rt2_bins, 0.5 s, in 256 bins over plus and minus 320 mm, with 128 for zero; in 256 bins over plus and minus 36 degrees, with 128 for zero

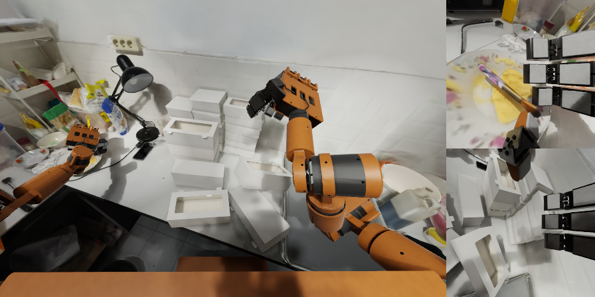R 545 -119 436, 19 53 -82, -51 77 38, 56, tips -132 -50 134, -157 -113 131, -133 -141 129, -111 -168 117. L 725 785 57, -31 40 -86, 33 90 29, 12, tips -135 67 121, -120 92 117, -84 105 113, -60 128 102. Base. Head 0 45. Camera 89 2 708, 72 -1 -70, 0 -100 0

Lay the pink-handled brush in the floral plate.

0 128 128 128 128 128 128 131 128 128 128 128 128 128 128 128 128 128 128 128 128 127 133 129 130 127 170 128 126 130 122 134 131 117 140 133 118 140 133 128 128 128 128 128
